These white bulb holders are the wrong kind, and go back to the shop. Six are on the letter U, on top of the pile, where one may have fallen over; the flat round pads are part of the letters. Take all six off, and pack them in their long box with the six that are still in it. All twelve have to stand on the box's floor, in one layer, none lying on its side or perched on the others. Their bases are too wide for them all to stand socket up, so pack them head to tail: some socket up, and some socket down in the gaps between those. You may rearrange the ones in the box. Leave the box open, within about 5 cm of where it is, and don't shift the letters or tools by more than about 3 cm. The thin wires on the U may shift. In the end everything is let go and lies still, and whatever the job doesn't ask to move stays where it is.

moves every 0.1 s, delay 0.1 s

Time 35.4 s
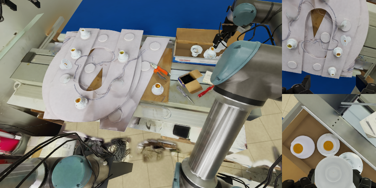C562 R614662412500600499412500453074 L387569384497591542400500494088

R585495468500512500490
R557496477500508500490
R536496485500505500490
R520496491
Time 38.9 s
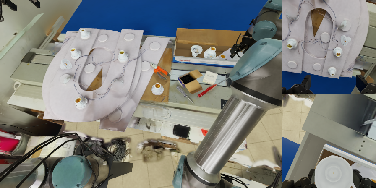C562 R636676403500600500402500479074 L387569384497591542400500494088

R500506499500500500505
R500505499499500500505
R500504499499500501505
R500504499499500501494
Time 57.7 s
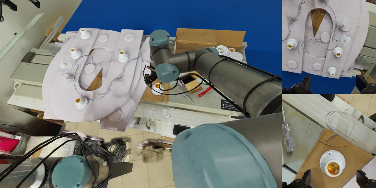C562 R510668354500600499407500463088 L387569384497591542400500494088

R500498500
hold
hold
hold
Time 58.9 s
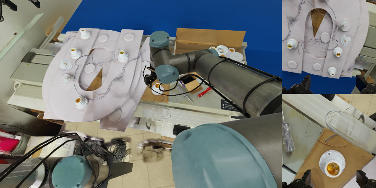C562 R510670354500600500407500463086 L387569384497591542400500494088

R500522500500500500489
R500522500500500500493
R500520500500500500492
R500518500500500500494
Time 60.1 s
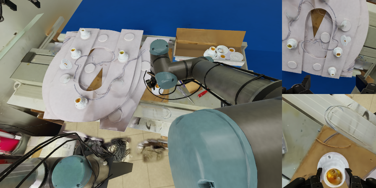C562 R510679355500600500407500463044 L387569384497591542400500494088

R500500500500500500460
R500500499500500500460
R500497499500500500460
R500493499
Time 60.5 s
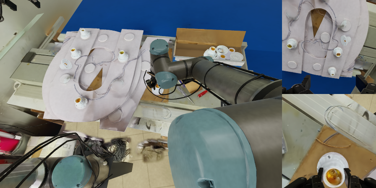C562 R510679355500600500407500463044 L387569384497591542400500494088

R500487499
R500482499
R500477501
R500475501
R500474501
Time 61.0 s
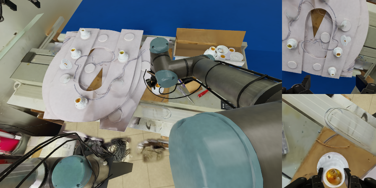C562 R510675354500600499407500463044 L387569384497591542400500494088

R500473501
R500473501
R500473501
R500473501
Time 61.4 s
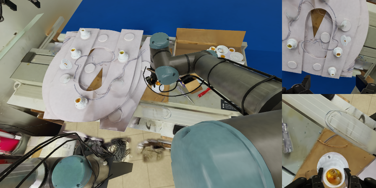C562 R510669354500600499407500463044 L387569384497591542400500494088

R500473501
R500473501
R500473501
R500479501
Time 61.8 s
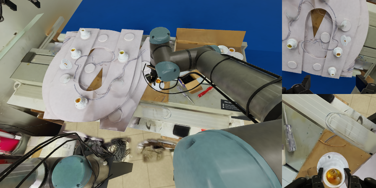C562 R510664354500600499407500463044 L387569384497591542400500494088

R500485500
R500490500
R500493500
R500495501
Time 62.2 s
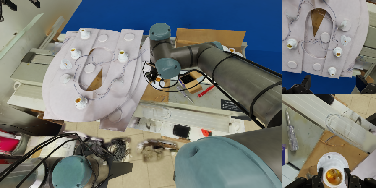C562 R510661354500600499407500463044 L387569384497591542400500494088

R500496501
R500497501
R500498501
hold
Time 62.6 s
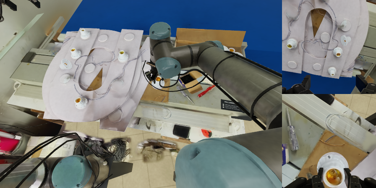C562 R510660354500600500407500463044 L387569384497591542400500494088

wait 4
R502500505
R507498520500497500490
R515495542500493500490
R526493566500489500490
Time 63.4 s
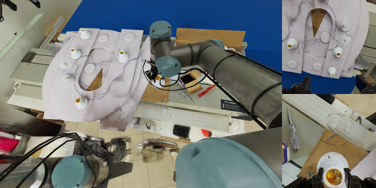C562 R511659357500600500408500462044 L387569384497591542400500494088

R539491589499485500490
R552490606499482500490
R565492617499480500490
R554495592500484500490
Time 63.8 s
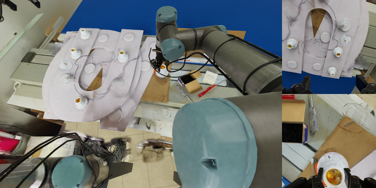C562 R520656379500600500413500450044 L387569384497591542400500494088

R562498591500483500490
R567501588500483500490
R574504587500482500490
R575506581499482500490
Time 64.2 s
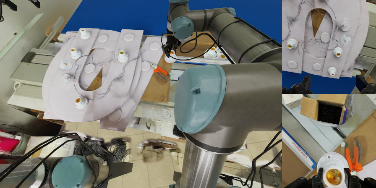C562 R535655402500600500421500438044 L387569384497591542400500494088

R569507568499484500490
R554507550499488500490
R536506532500492500490
R522505518500495500490
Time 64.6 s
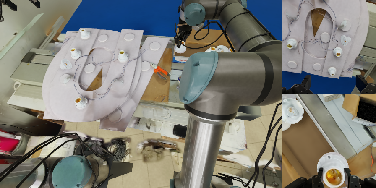C562 R550656417500600500429500429044 L387569384497591542400500494088

R511504509
R505503504
R502503502
R501502500
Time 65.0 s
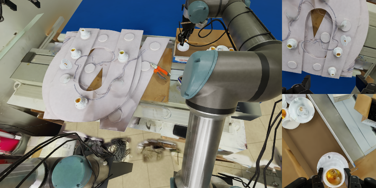C562 R553657420500600500431500428044 L387569384497591542400500494088

R500502500
hold
hold
hold
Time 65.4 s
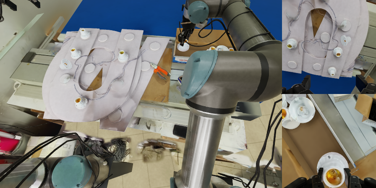C562 R553657420500600500431500427044 L387569384497591542400500494088

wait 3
R500504500
R500508499
R500513499
R500518499
R500521499
R500523499
